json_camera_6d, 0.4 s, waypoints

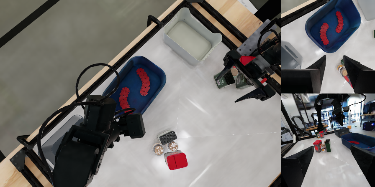R 270 -14 595, -81 59 0, -56 -78 29, 80. L -60 87 585, 26 -14 96, 94 -18 -28, 37. Camera 755, -1 -15 -99
{"right": {"position": [0.270, -0.014, 0.595], "rotation": [-0.169, -0.233, -0.958, -0.562, -0.775, 0.288], "gripper": 0.080}, "left": {"position": [-0.060, 0.087, 0.585], "rotation": [-0.214, -0.974, -0.080, 0.942, -0.184, -0.280], "gripper": 0.037}}

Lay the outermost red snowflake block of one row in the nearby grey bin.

{"right": {"position": [0.270, -0.014, 0.595], "rotation": [-0.168, -0.233, -0.958, -0.563, -0.775, 0.287], "gripper": 0.080}, "left": {"position": [-0.066, 0.050, 0.640], "rotation": [-0.365, -0.920, 0.140, 0.930, -0.367, 0.013], "gripper": 0.035}}
